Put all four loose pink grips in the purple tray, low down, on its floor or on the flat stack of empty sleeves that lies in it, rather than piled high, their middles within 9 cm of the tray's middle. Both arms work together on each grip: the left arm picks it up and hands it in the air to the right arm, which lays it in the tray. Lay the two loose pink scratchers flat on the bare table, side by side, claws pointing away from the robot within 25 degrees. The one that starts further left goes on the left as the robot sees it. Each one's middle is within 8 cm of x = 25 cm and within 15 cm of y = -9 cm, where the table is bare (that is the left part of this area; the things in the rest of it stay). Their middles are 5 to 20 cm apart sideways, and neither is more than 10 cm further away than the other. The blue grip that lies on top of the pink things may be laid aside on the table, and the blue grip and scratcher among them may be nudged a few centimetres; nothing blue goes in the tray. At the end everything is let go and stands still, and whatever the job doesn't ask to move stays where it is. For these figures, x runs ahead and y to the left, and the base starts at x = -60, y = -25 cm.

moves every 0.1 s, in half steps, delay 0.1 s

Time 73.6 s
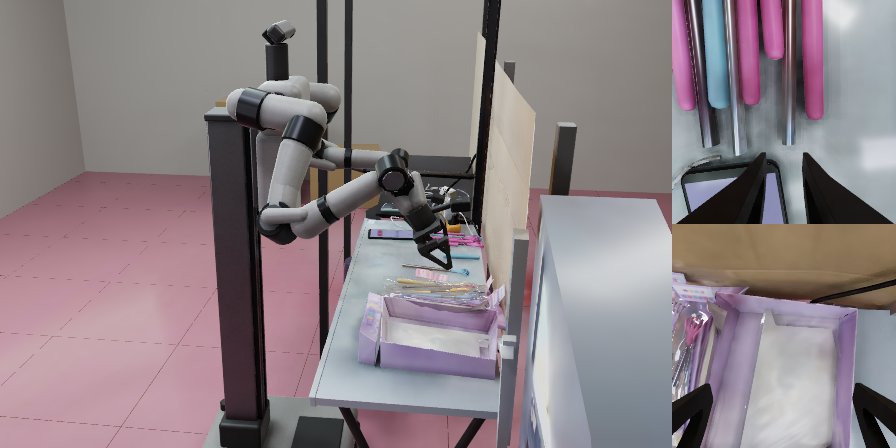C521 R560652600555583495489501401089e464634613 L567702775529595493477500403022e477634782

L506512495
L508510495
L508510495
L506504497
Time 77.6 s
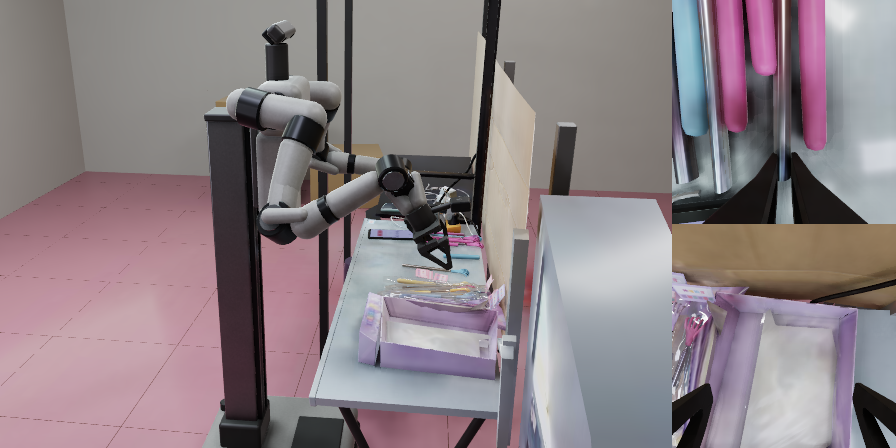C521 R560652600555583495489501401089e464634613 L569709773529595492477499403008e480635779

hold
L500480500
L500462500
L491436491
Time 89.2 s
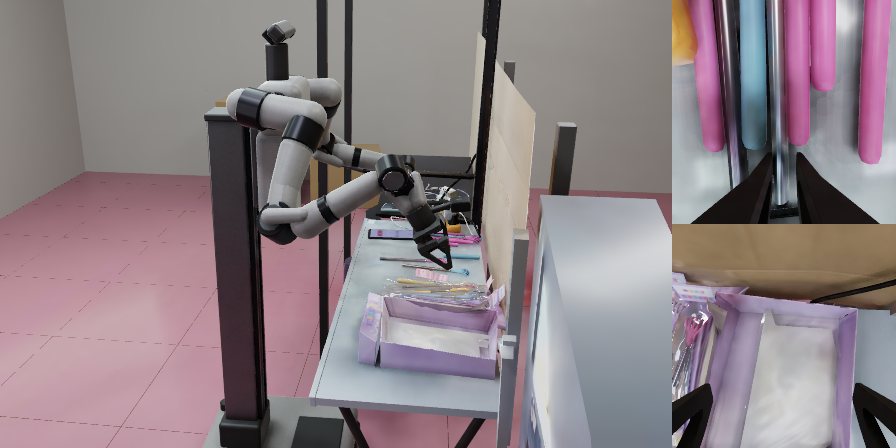C521 R560652600555583495489501401089e464634613 L573709780530595492478499402014e485629784

L500498504500500500495
L500498504502500500495
L500498502500500500495
L500498502500500500495
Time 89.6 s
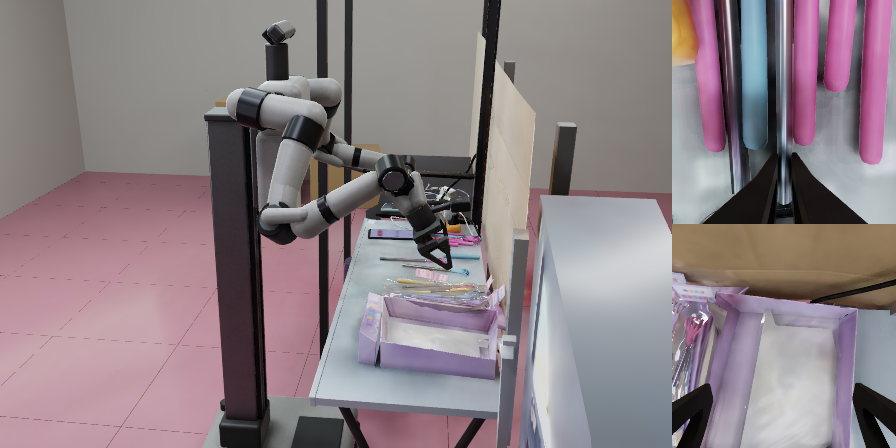C521 R560652600555583495489501401089e464634613 L573709780530595492478499402008e485629784

L500498502500500500495
L500498502500500500495
L500498500500500500506
hold
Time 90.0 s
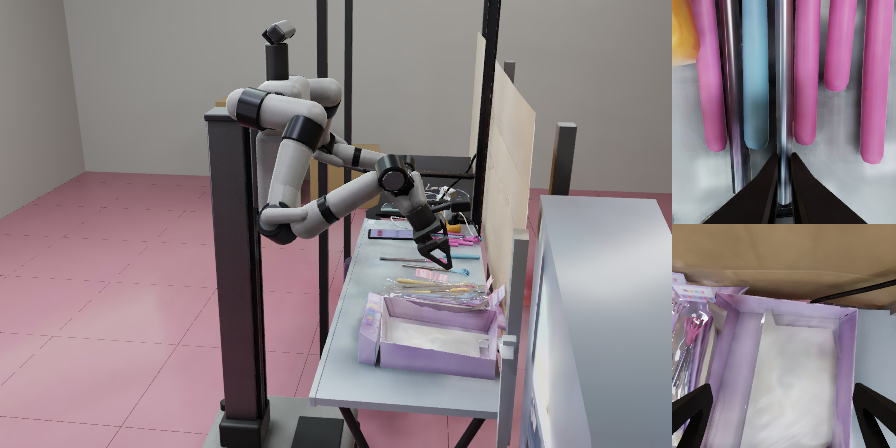C521 R560652600555583495489501401089e464634613 L573709781530595492478499402008e485629784

hold
hold
L500480500
L500462500
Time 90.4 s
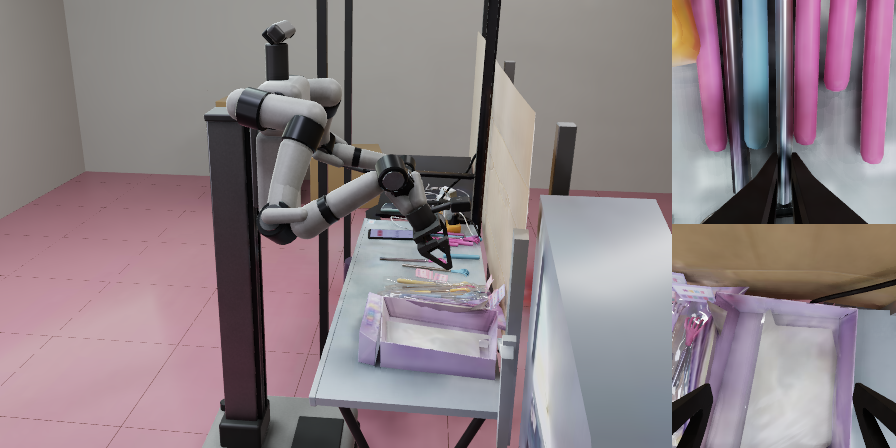C521 R560652600555583495489501401089e464634613 L573709781530595492478499402008e484629784

L487434491
L474420483
L452458469502496502500
L437498457500494504500
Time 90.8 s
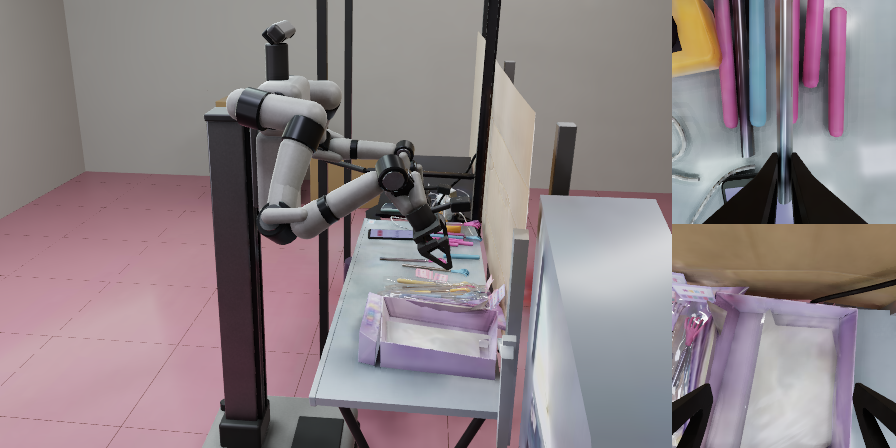C521 R560652600555583495489501401089e464634613 L572694779532595493479500402008e480629786

L427518444496494504500
L429514443496494502500
L436506453500494500500
L438506450498494502500
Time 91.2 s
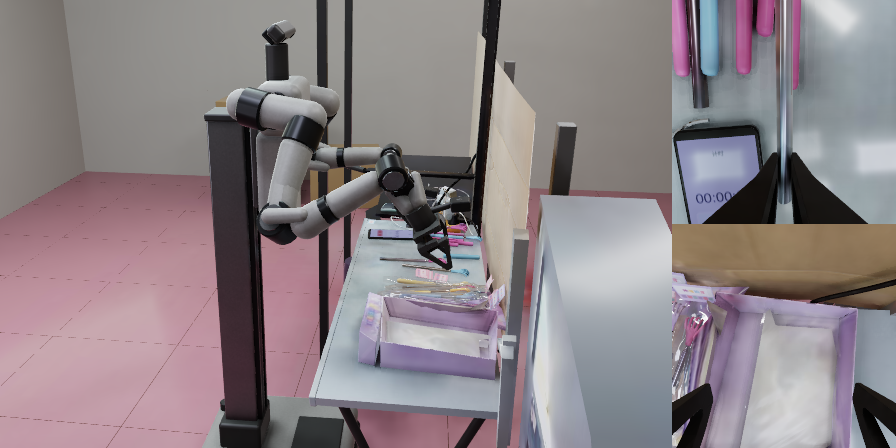C521 R560652600555583495489501401089e464634613 L559695770531595495482501402008e469636781

L458508468
L461506470
L452500465502496500500
L438504450500494500500
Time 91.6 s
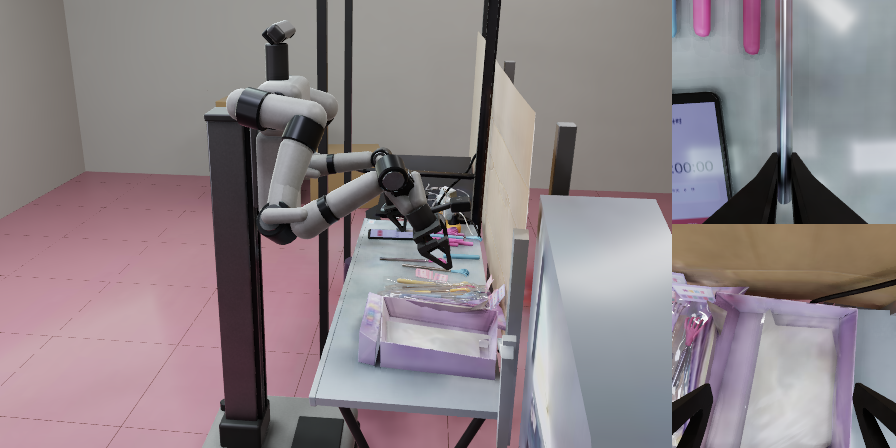C521 R560652600555583495489501401089e464634613 L551696763531595495484500401008e461641775

L457508471498494502500
L467520477
L474524481
L467530477500496502500e466512464
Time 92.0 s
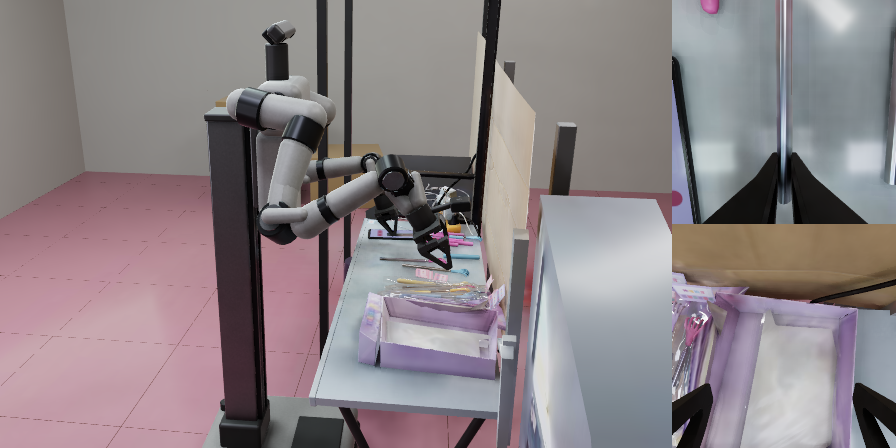C521 R560652600555583495489501401089e464634613 L544698757531595495486499401008e454644770

L474522485e472512461
L486520483
L495520490
L500518496
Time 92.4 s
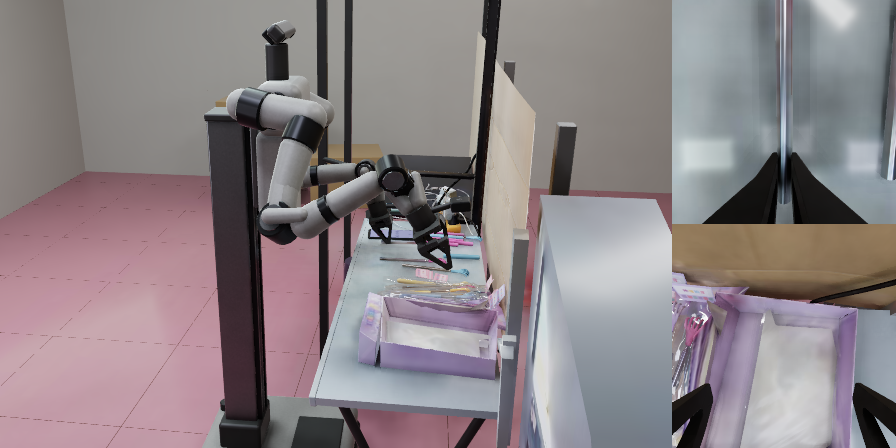C521 R560652600555583495489501401089e464634613 L539703754530595496487500401008e450646765

L498516500
L498514498
L498514498
L498514498e497504488
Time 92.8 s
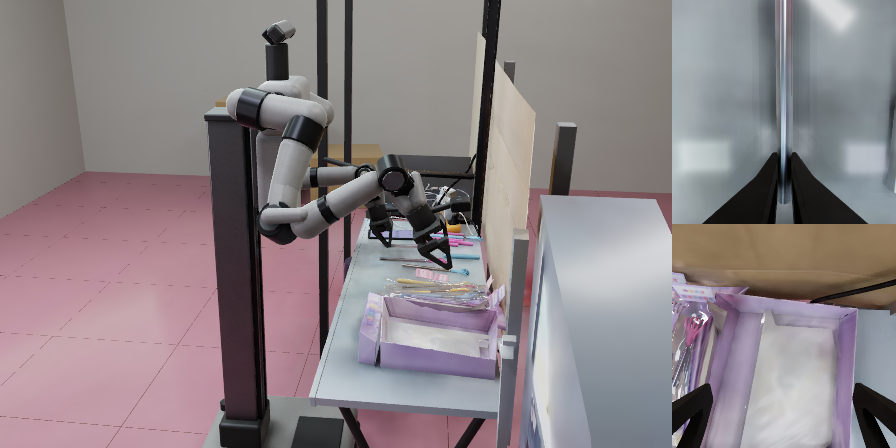C521 R560652600555583495489501401089e464634613 L539706754531595496488499401008e449646764

L498512498e496504486
L495508494
L495504492
L498502496498500500514
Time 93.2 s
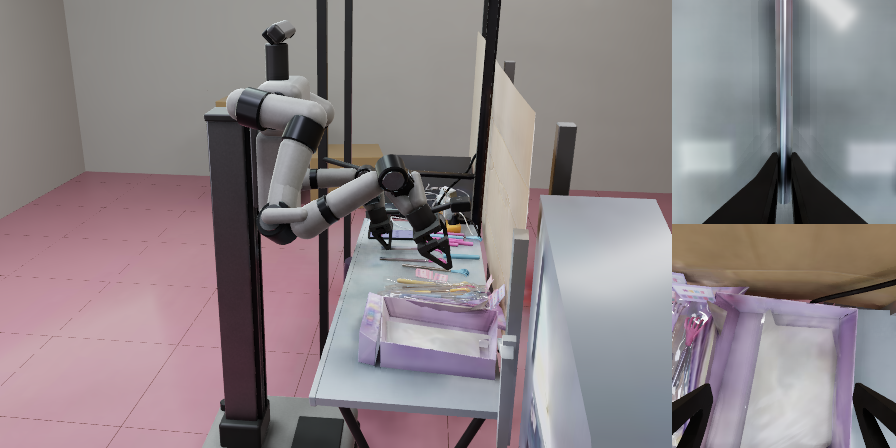C521 R560652600555583495489501401089e464634613 L539708754531595496487500401008e449646764

L498502496498500500513
L496502498500498500508
L496502498
hold
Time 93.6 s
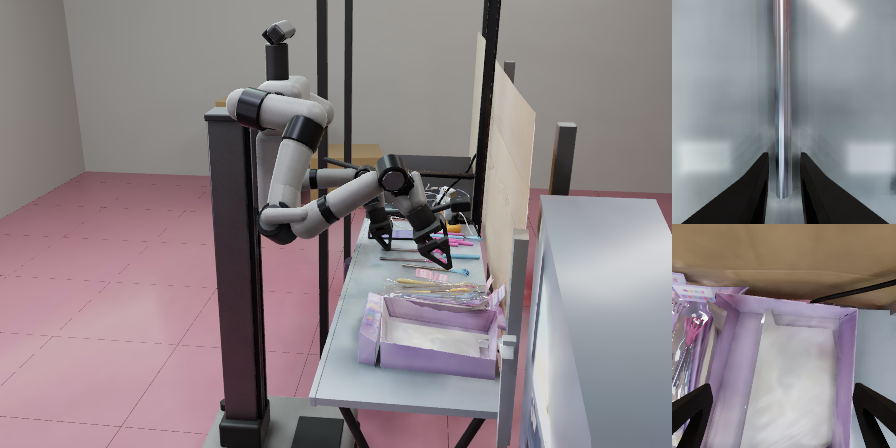C521 R560652600555583495489501401089e464634613 L539708754531595496488499401020e449646763

hold
hold
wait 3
L500470502
L500444502
